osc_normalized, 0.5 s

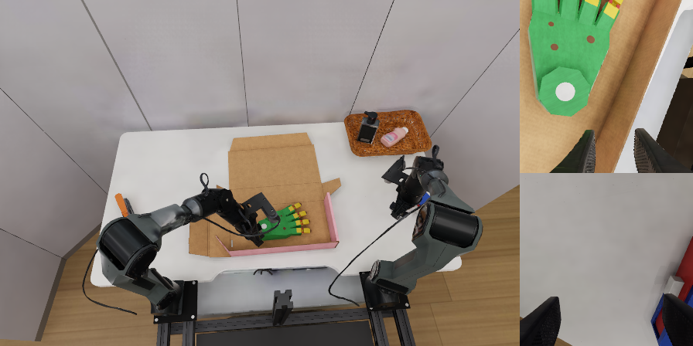R 223 -420 115, -7 -7 -99, 69 -72 0, 72. L 159 39 129, -11 -42 -90, -84 -44 31, 27. Camera -147 23 1051, 48 0 -88, -4 -100 -2

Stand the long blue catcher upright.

[-0.028, -0.361, -0.001, 0.055, -0.041, -0.169, -0.56, 0.088, 0.017, 0.070, -0.074, 0.146, 0.239, 0.43]
